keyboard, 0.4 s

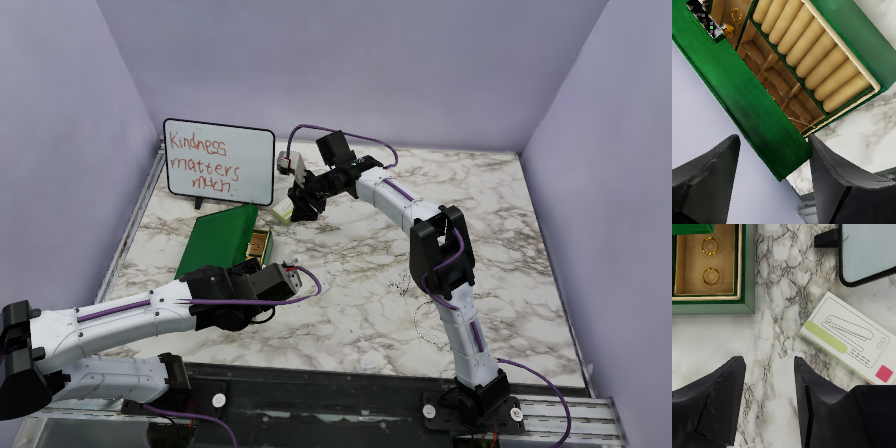R -78 783 585, -80 59 6, 11 4 99, 39. L -200 747 358, -12 73 67, 37 66 -65, 51. Camera 900, 2 82 57, 100 -3 0

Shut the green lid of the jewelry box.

R> d4 r3 w3 L> d13 f28 s1 i1 e4 j8
